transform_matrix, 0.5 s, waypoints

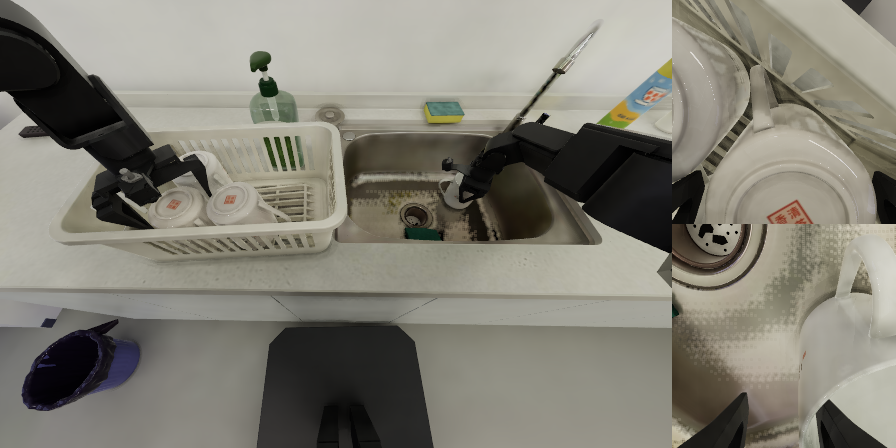R 631 -389 -125, -3 -2 -100, 86 -51 -2, 39. L 430 289 109, -22 -18 -96, -64 77 1, 100. Base. Camera 220 24 413, 51 -1 -86, -2 -100 0
right matrix: 0.514 0.857 -0.033 0.631 0.857 -0.515 -0.017 -0.389 -0.032 -0.019 -0.999 -0.125; gripper: 0.039
left matrix: -0.733 -0.644 -0.221 0.430 -0.619 0.765 -0.177 0.289 0.283 0.006 -0.959 0.109; gripper: 0.100
base: 0.000 0.000 0.000

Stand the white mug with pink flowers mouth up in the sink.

right matrix: 0.513 0.859 0.005 0.628 0.851 -0.509 0.127 -0.369 0.112 -0.061 -0.992 -0.058; gripper: 0.040
left matrix: -0.728 -0.652 -0.214 0.432 -0.627 0.758 -0.178 0.291 0.278 0.004 -0.960 0.099; gripper: 0.059
